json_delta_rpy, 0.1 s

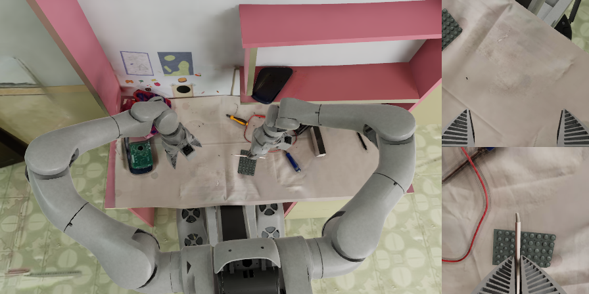R 436 -98 56, 4 22 -97, -98 20 0, 5. L 437 154 109, 0 -10 -99, -57 82 -9, 119. Camera -42 41 1258, 40 -2 -92, -9 -100 -2

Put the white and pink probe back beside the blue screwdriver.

{"right": {"position": {"x": 3.0, "y": -2.8, "z": 0.3}, "rotation": {"roll": 0.1, "pitch": 0.1, "yaw": -1.1}, "grip": 0.01}}
